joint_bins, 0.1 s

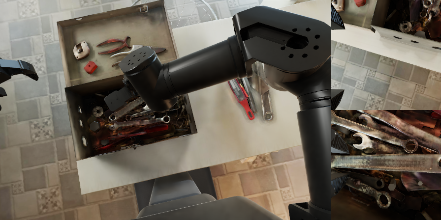R joints 87 -170 -66 -99 -37 59 42, 400 13 68, 2 -1 -100, 93 38 2, 34. L joints -88 58 -85 -67 -9 -65 -84, 468 373 221, 1 0 -100, -28 96 0, 93. Camera 227 -16 772, 14 -3 -99, -21 -98 0

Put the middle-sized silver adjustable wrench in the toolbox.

125 129 126 125 127 130 129 92 128 128 128 128 128 128 128 250
